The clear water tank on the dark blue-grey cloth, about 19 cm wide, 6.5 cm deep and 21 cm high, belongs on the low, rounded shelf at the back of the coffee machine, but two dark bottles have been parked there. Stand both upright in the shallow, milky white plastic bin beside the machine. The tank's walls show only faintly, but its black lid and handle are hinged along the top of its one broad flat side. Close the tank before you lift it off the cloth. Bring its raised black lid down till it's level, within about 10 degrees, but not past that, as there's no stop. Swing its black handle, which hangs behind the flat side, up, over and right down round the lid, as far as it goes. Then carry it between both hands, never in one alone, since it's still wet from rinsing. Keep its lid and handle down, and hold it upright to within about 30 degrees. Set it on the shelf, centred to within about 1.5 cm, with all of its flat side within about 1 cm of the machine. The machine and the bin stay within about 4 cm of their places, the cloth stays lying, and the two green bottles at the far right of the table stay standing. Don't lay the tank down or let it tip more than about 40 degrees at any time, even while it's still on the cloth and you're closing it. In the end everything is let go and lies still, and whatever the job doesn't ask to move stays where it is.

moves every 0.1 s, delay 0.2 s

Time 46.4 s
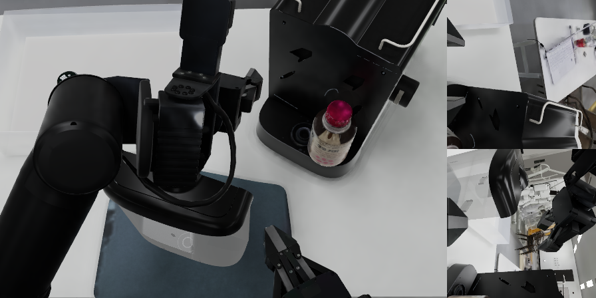C565 R504667295454509588589510545000e575638177 L499645343522563574596498473058e428640257

L553518481503508500500
L544528482503508499500
L531535482501507500500e494500499
L525533484501506500500e491498502
L513524492502504502500
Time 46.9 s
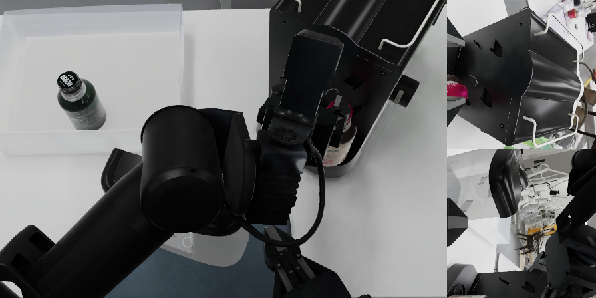C565 R504667295454509588589510545000e575638177 L524654334533559574592498461058e435639259

L508517493501503502500
L503508498
L500504499e497498503
L499502500
L498501502
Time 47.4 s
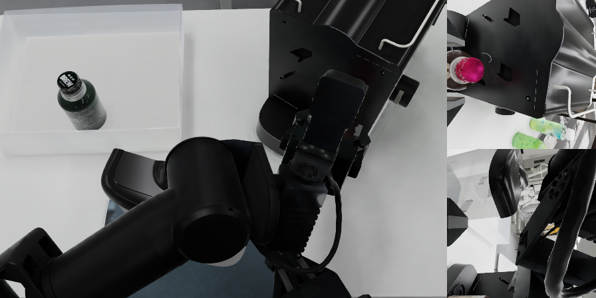C565 R504667295454509588589510545000e575638177 L529660331535558574590500457058e434639259

L498501501
L498501501
L498501501
hold
hold
